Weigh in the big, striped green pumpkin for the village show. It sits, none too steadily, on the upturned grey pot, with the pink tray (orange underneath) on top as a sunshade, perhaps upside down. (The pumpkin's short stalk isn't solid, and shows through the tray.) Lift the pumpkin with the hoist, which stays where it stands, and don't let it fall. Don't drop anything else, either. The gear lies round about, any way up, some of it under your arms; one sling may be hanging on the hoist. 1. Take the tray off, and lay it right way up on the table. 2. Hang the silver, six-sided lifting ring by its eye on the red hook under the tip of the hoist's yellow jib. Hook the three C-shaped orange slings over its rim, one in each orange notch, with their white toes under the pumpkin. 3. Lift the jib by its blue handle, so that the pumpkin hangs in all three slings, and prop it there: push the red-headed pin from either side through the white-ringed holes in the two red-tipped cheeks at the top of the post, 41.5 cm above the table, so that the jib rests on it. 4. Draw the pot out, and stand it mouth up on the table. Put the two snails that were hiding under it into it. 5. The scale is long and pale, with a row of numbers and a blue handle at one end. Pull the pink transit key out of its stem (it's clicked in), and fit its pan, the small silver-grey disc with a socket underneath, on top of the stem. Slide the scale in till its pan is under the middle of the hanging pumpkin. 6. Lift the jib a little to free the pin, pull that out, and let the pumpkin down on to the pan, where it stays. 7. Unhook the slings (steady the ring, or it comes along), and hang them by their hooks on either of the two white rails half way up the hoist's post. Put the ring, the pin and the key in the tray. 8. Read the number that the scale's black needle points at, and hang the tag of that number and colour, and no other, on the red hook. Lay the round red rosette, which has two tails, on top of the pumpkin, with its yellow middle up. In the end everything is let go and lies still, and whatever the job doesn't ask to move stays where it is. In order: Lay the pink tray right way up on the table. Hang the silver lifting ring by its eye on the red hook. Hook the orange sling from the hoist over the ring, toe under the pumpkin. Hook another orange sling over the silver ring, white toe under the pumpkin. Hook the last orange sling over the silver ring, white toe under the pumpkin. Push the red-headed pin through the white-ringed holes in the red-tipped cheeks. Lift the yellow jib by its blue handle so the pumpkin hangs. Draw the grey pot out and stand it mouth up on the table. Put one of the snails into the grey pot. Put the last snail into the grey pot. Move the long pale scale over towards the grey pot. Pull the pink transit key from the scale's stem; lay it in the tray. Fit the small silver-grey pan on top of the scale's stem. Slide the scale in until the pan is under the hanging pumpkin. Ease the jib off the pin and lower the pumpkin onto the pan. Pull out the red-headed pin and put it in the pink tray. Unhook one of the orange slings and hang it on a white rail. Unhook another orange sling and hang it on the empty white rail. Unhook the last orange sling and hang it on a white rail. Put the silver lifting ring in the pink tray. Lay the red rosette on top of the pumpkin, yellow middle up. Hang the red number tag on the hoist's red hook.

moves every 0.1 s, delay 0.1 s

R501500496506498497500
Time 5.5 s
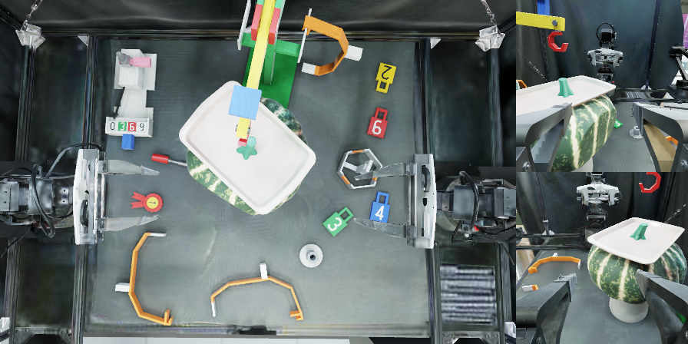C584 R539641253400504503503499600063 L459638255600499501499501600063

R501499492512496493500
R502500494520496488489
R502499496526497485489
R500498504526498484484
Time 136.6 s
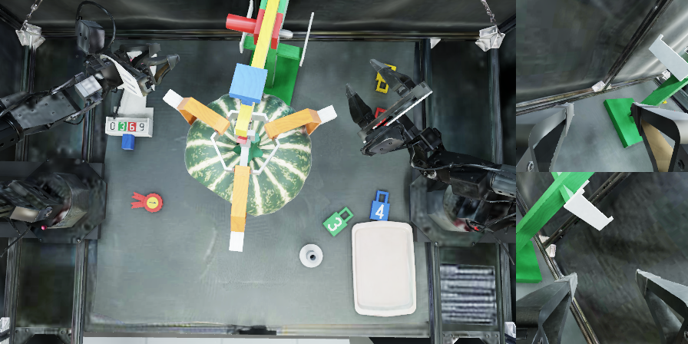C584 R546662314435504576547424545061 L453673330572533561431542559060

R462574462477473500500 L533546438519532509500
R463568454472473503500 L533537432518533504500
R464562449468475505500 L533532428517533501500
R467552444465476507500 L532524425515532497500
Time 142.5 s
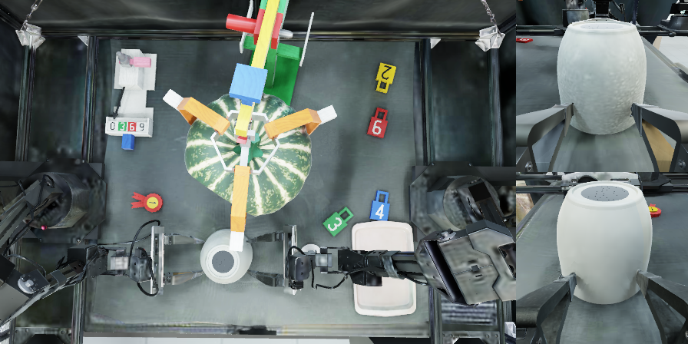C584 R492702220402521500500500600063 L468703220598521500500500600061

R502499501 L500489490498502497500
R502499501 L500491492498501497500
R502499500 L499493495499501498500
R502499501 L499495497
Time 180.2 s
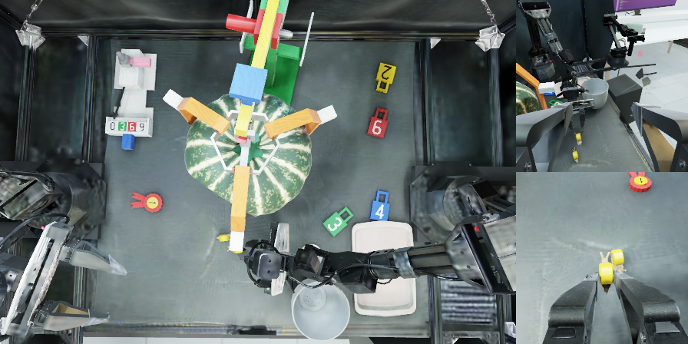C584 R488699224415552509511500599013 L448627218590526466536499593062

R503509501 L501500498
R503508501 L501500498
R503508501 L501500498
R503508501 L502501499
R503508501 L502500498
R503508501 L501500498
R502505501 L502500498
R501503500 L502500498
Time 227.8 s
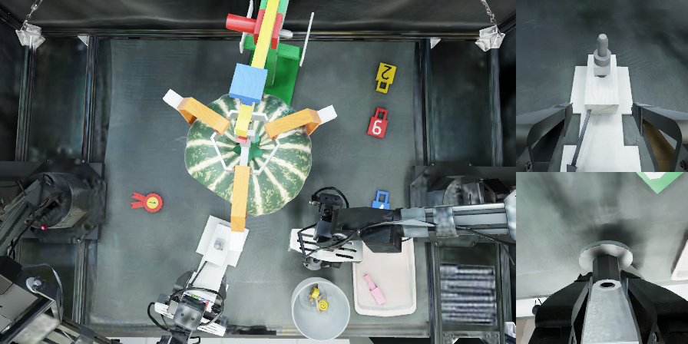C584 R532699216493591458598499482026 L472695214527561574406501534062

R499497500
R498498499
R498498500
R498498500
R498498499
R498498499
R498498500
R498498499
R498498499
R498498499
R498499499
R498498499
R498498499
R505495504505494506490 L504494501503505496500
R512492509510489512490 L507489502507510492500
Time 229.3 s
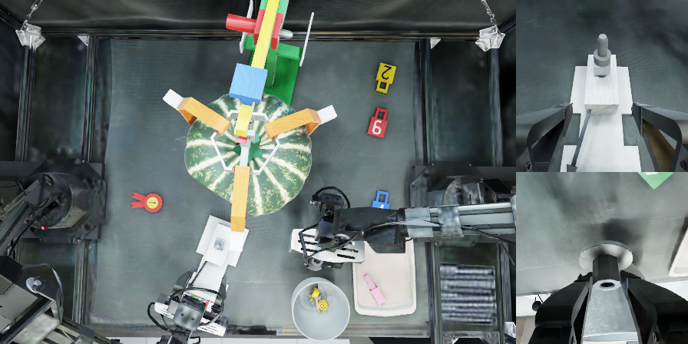C584 R532697216492591459599501483026 L472695214528561574406501535062

R517489511516481517490 L513482501509517487500
R517488513519476519490 L518477497510523483500
R513488511521471518490 L523471493511528480500
R509489510521468517490 L526469492511530478500
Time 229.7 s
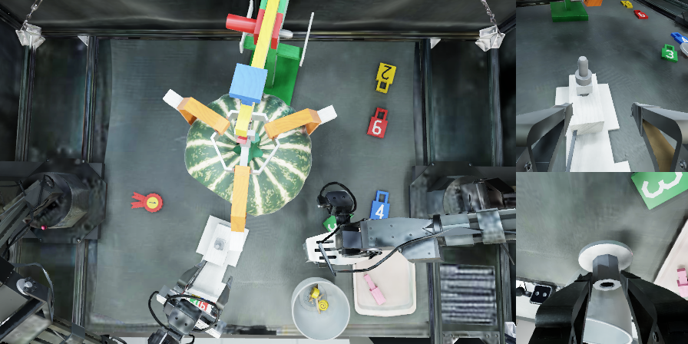C584 R537692220481594473597522508026 L478691216551546573416509554062

R504488508522466516490 L525468493514530478500
R499486507522466515490 L521469496517530479500
R496488505523465512490 L517463497517529479500
R494488505524465511490 L514457497516529478500
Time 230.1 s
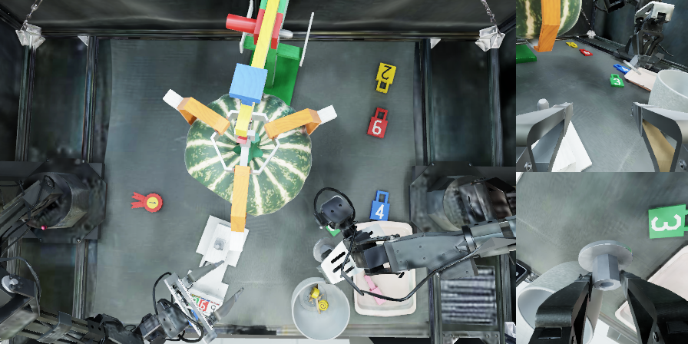C584 R538687222471595488579531553026 L487681214583517553444515582062

R491486504524466510490 L512455499512527479500
R488483503524466510490 L510457499510526480500
R486484502525466508490 L514467500506518486500
R484484501526466507490 L520477502503510492500
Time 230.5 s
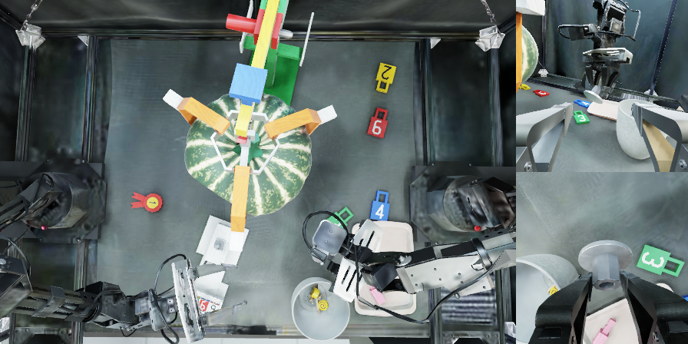C584 R536683224463593502545516588026 L492667213597490524477513597062

R482483501527467507490 L514488503501504497500
R479483500528467507490 L506492501
R476482497528468506490 L501493499
R474481495528469506490 L500494498
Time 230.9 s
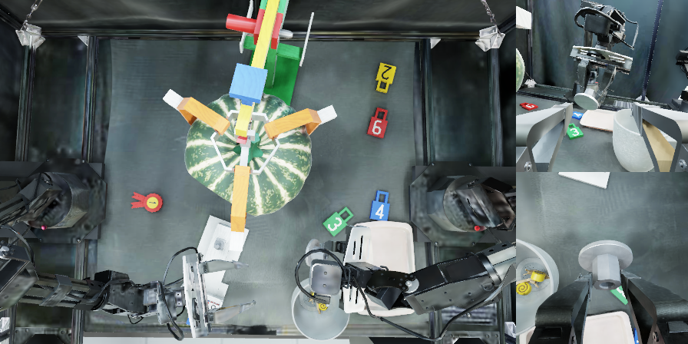C584 R531677225453588512509491599026 L497665214597486518483510598062

R470480491528469507490 L500493498
R467479489528469507490 L500494499
R462479484527469507490 L500493499
R458479480526469508490 L499493499
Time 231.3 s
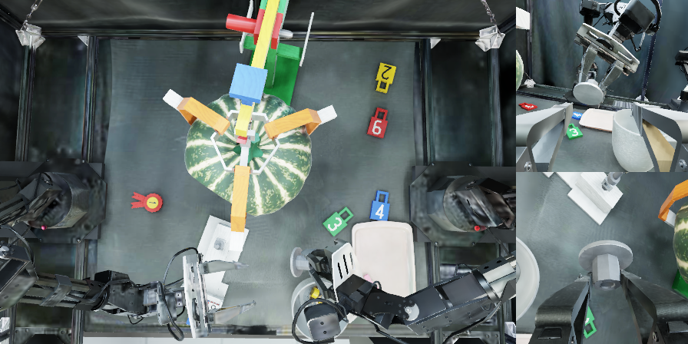C584 R520669223439577521469453583026 L497665213597486518484510598062

R459483477522474508490 L499494499
R463486476518478507490 L499495499
R476492483510486504490 L499494499
R488497491504494502490 L499494499
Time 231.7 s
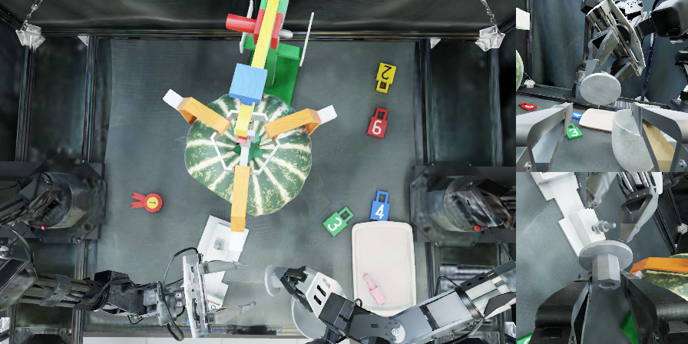C584 R508662217428567519452432555026 L497664213597486518484510598062

R494500496 L499494499
R496501497 L499494499
R497501497 L499494499
R497501497 L499494499
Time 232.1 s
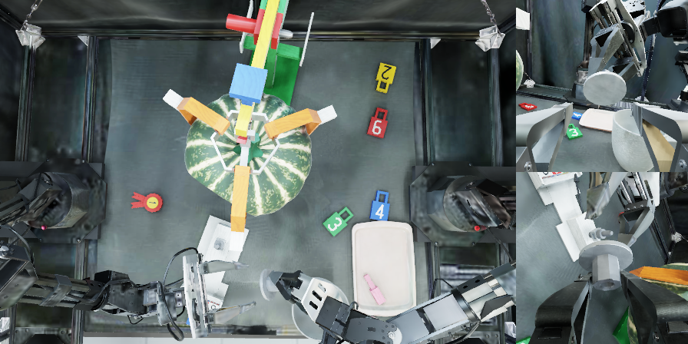C584 R507662216427565518451430552026 L497664213597486518484510598062

R497501497 L499494499
R497501498 L499496499
R497500498 L499498499
R498500498
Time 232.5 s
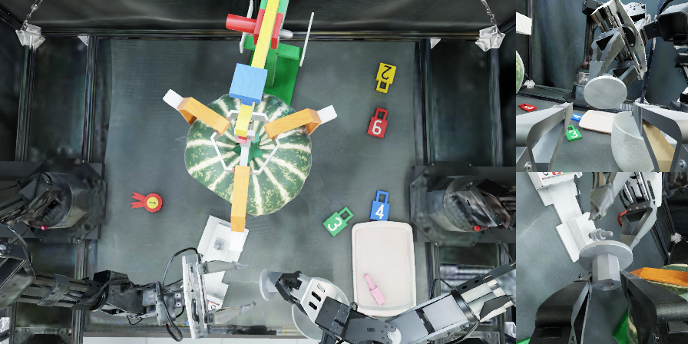C584 R506662216426565518451430552026 L497663213597485518484511598062

R498501498
R498501499
R499501498
R498502499
R498502499
R499501498
hold
R498502499
R498502499
R499501498
R499501498 L507500497500498500500
L514500495501496502500
R498501499 L517502497502496503500
R499501498 L516504499502497502500
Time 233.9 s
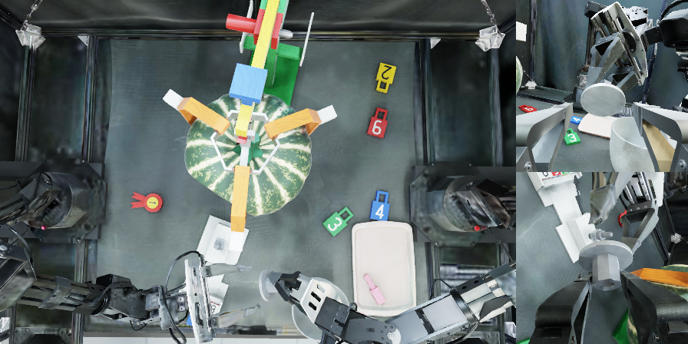C584 R506662216426565518451430552026 L499661212597485521481513597062

R499500498 L510505501
L511506505
L511507507502499502500
L511505506
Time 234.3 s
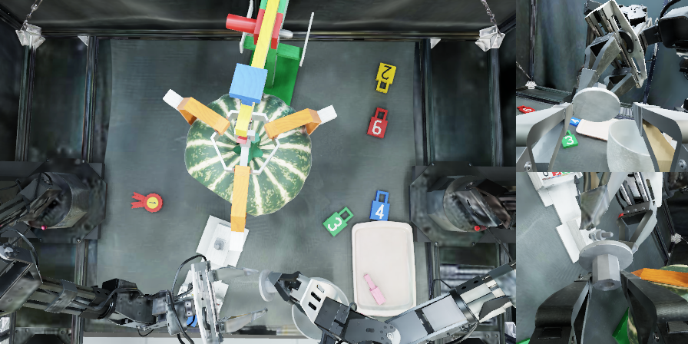C584 R506662215426565518451430552026 L502661211596485522480513597062

L511505506
L512505507
R498500500 L514503510502498501500
R498500502 L513501511502498500500
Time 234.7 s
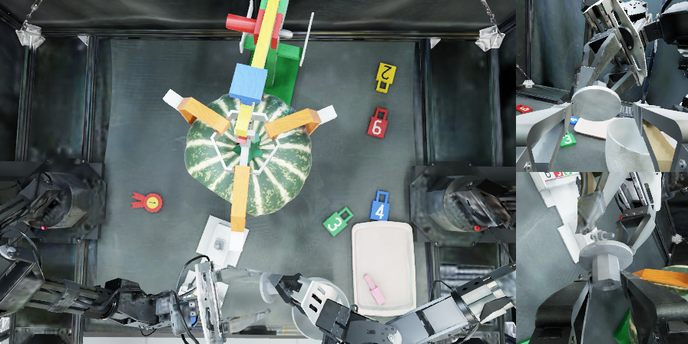C584 R506662215426566517450431552026 L503661211597486520481513597062

R497500502 L511500513502497500500
R497500503 L509500514502497500500
R497500503 L509500514502497500500
R496500503 L509499514502497500500
R497499503 L509500514502497500500
R496500503 L509499514502497500500
R497500503 L509500514501497500500
R497500503 L509499514501496500500
R497500504 L509499514502497500500
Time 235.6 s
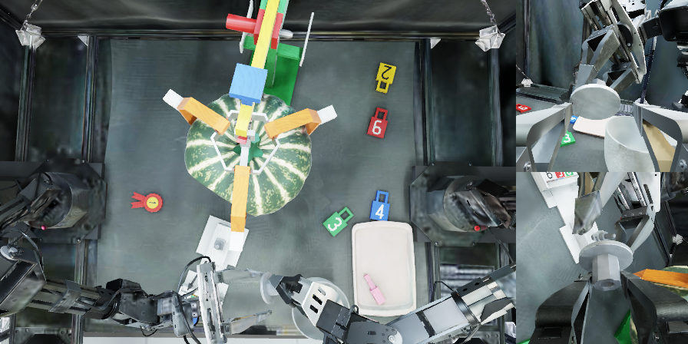C584 R507662214427566517450431552026 L504662210597487520482512598062

R496499503 L509499514502497499500
R496499503 L509499514502497499500
R497500503 L509499514501497499500
R497499503 L509498514501497499500
R497500503 L509499514501497499500
R497500503 L509499514501497499500
R497500503 L509499514501497499500
R496499502 L509498514501497499500
R497500503 L509499514502497500500
R497499503 L505500512502497499500
R497500503 L503500511502498499500
R497500503 L501501510
R497500503 L498502509
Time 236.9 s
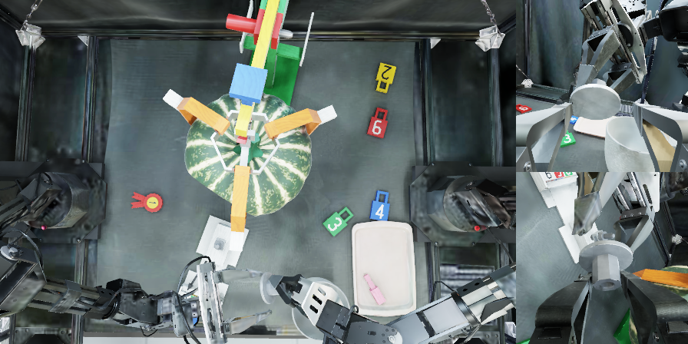C584 R507662214426565517450430552026 L504662210597487520482512598062

R497501502 L496503508502499499500
R498501501 L495504508
R499502501 L497504507
R499501502 L498504505
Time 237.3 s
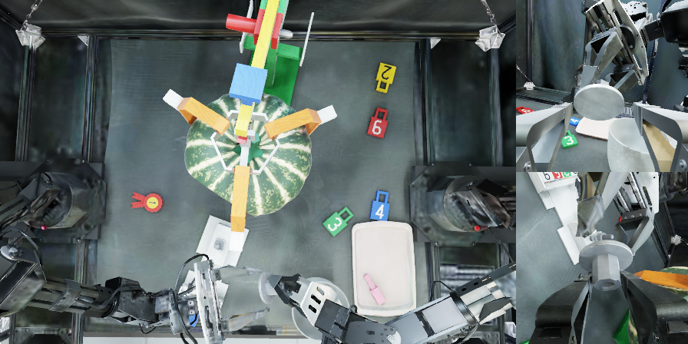C584 R506662214426565517451430552026 L503662211597485520481511598062

R500500502 L499504504
R500500502 L500504504
R500501502 L500503505
R500501503 L500503505
R500500502 L500503504
R500501502 L500503505
R500500502 L500504505
R500501503 L500504504
R500501503 L500504504
R500501503 L500504504
R500501503 L500503504
R500500502 L500504504
R500501503 L500503504
R500501503 L500503504
R500500502 L500502504
R500501503 L500503504
R500501503 L501502504
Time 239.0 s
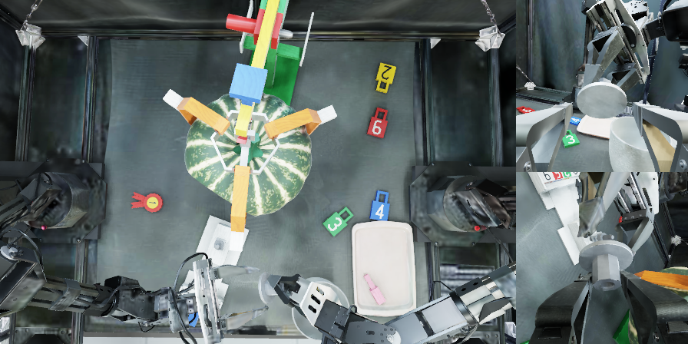C584 R506662214426565517451430552026 L502662212597485520481511598062

R500501503 L501501502
R500501503
R500500502
R500500502
R500501503 L503500499501501501500
R500501503 L506497500
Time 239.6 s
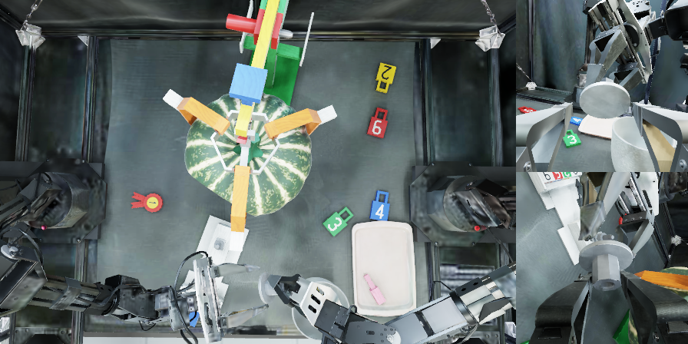C584 R506662214426565517451430552026 L502663213597485520481510598062

R500500502 L505498500
R499500503 L506496500
R500501502 L508494499500501499500
R500501502 L508493499
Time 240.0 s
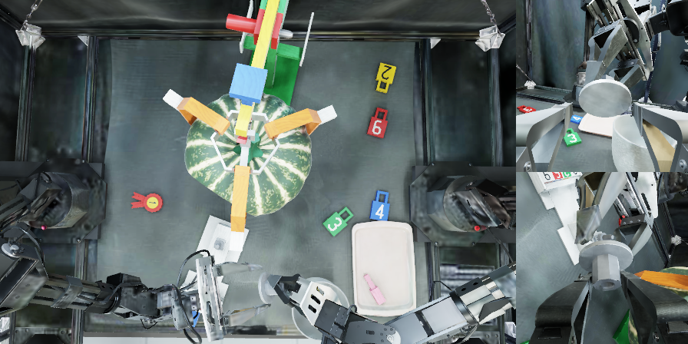C584 R506662214426565517451430552026 L504663213597487519482509598062

R500501503 L509494501
R500501502 L509494500
R499500503 L507496499
R499500503 L505497499
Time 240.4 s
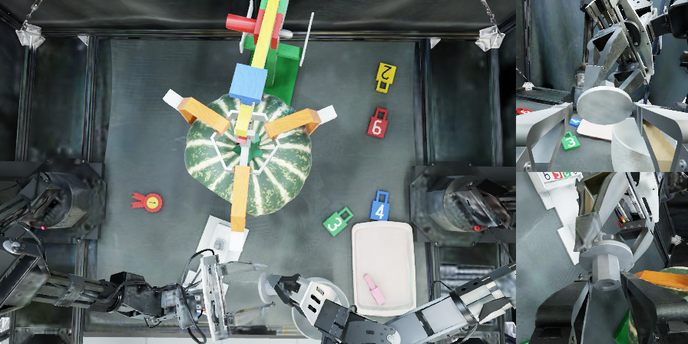C584 R506662214426565517451430552026 L506662213597486519482510598062

R500500502 L503498498
L503499497
R500501502 L502499498
R500501502 L502499498
R500501502 L502499498
R500501502 L502499498
L502499498
L502500499
R500501502 L501501499
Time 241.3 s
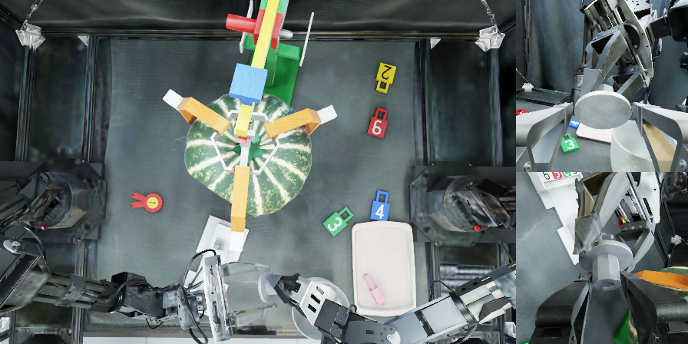C584 R506662215426565517451430552026 L507661213597485519482510598062

L501502499
L501502499
hold
hold
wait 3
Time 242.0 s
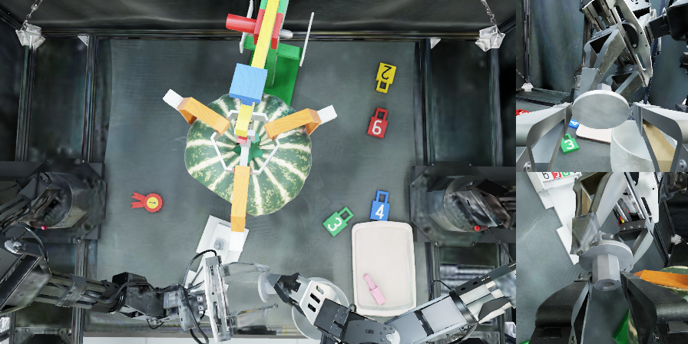C584 R506662215426565517451430552026 L507662213597485519482510598062

hold
L500500500500500500481
L500500500500500500481
L500499499500500500489
L500499498500501500490
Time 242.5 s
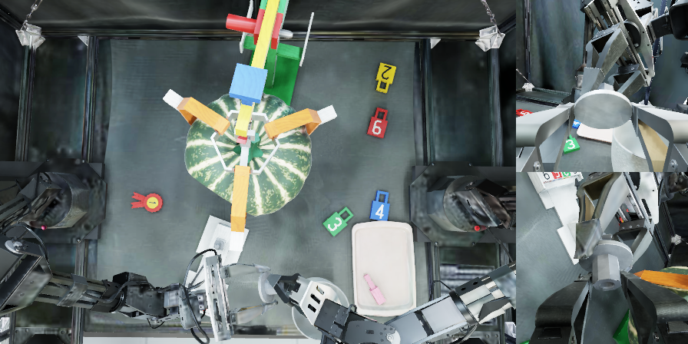C584 R506662215426565517451430552026 L507662213597486519482510598054

L500500499500500500490
L500499498500501500490
hold
L500500498
L500499498
hold
L500499498
hold
hold
L499498499
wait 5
R500500501500500500514
R500500500500500500514
R500500501500500500510
R501500496
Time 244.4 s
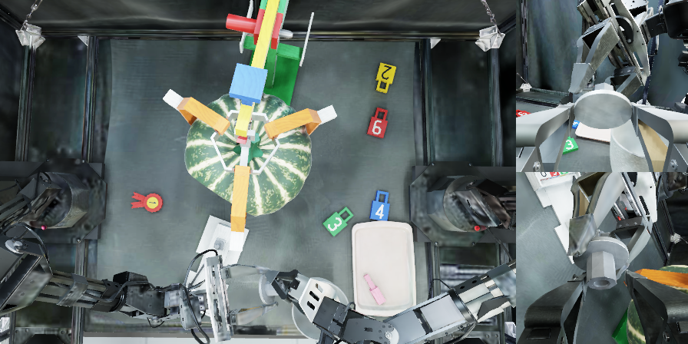C584 R505662216426565518451430552038 L507662213597486518483509598054

R503500494
R503501494
R515492492
R528484490
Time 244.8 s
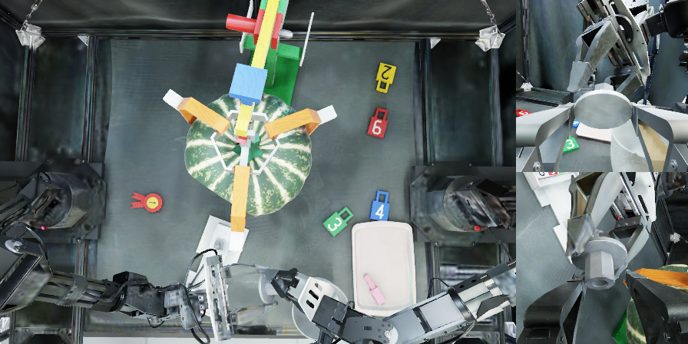C584 R505662217426565519451430552038 L507662213597486519483509598054

R535474486
R535470484
R522480489
R511490494499499500500
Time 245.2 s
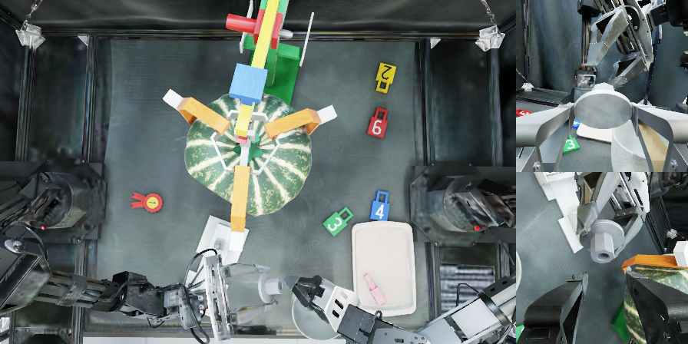C584 R514655214426565519451430552038 L507662213597486519482509598054

R504496495
R503496495
R503495495
R503496495
R503497495
R503496495
R503496495
R503496494
R503497495
R503496495
R503496495
R503497495
R503495494
R508500495493502503500 L495504497493497497490
R513504494487504506500 L488508494486495495490
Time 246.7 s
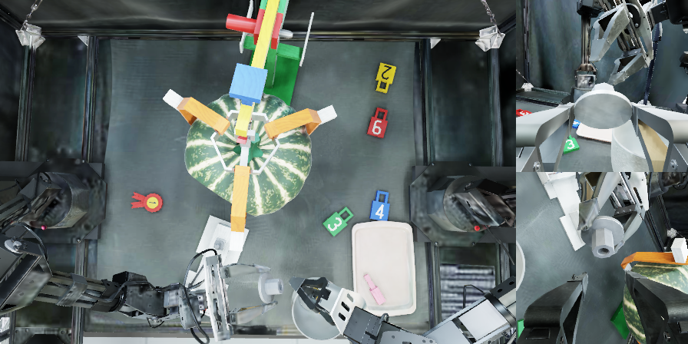C584 R516654214427565519451430552038 L507662213597486519482509598054

R511507498481506510510 L482510494476491492490
R506508502478508513510 L478510496470488490490
R502507505476508513512 L477511503466484490490
R500507508475508512507 L477513509464482491490
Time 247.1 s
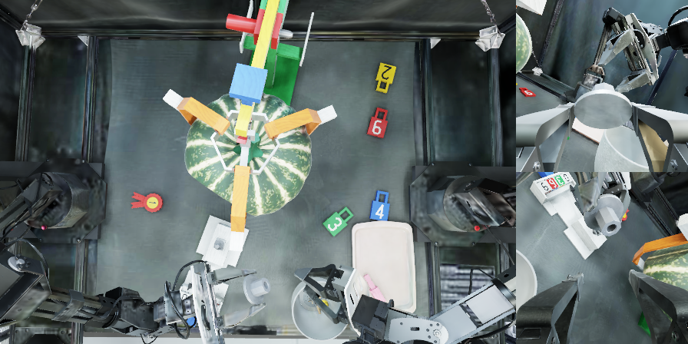C584 R518658216420559513468440573049 L500663213592484536474543587054

R500506511475508511509 L479512513463480491490
R501507511476507510506 L480512514463480491490
R504508512478506508506 L481510512463480491490
R506509512479506507500 L482509511463479490490
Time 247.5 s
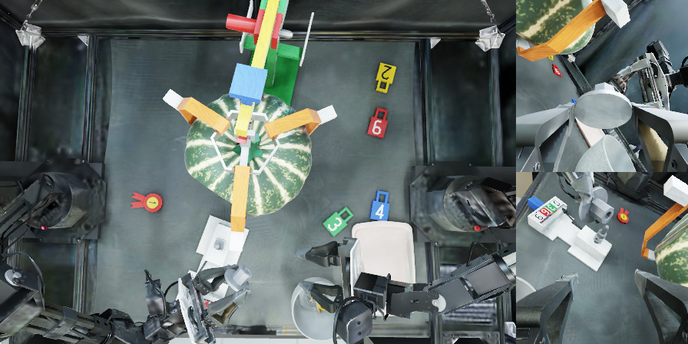C584 R517660221414551507484461591059 L492665217581494559466577555054

R508511513480506506500 L483506509463479489490
R510512514481506505500 L483504509463479489490
R509512515483505503500 L485503507463478489490
R508513516485505501500 L486502505463477488490
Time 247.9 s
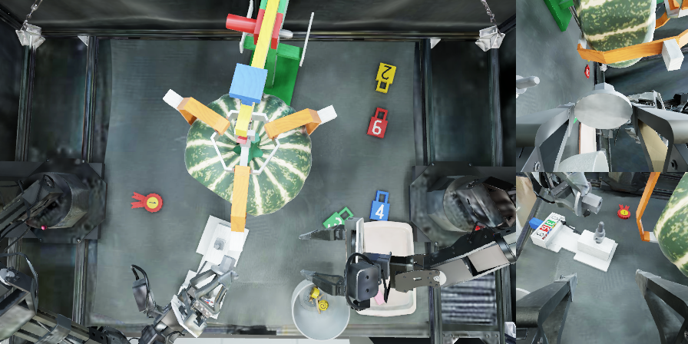C584 R519664227410544502498490599061 L485668221561519577472596499054

R506508510492503500500 L487502504464477488490
R503503502 L489501504464476488490
R502501497 L492501505464475488490
R502501496 L494502505464475488490
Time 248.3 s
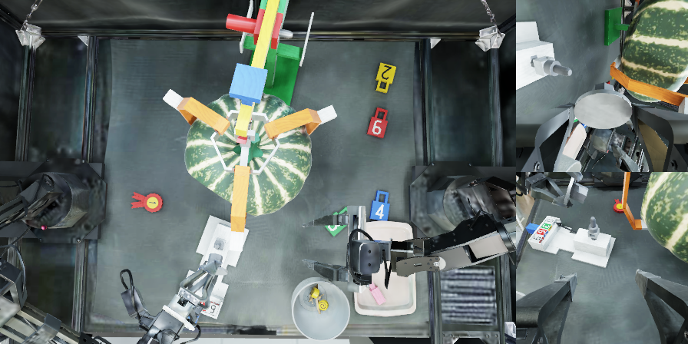C584 R521667231410544502502500600061 L479669222544546577493588452054

R501501496 L498503508465474488490
R501500496 L500504508465474488490
R501500496 L501504509466473488490
R501500496 L502505507466473488490
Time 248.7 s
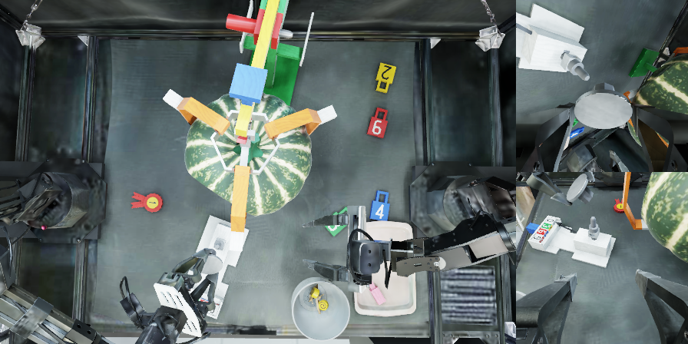C584 R521667231410544502502500600061 L476671224529571565525559424054

R501500496 L504504507467472488490
R502501496 L506503507467471488490
R501500496 L508505510470472489490
R501500496 L511505510472474489490
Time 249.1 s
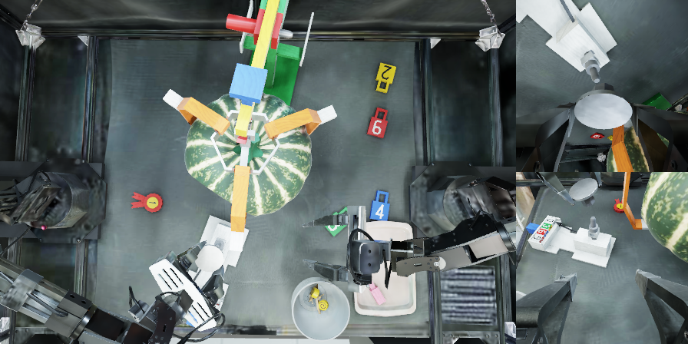C584 R521667231410544502502500600061 L477672226523588542559522422054

R501500496 L509513509480482492490
R502501496 L507520507488489495490
R501500496 L504513502494494498490
R501501497 L502503499497497499490
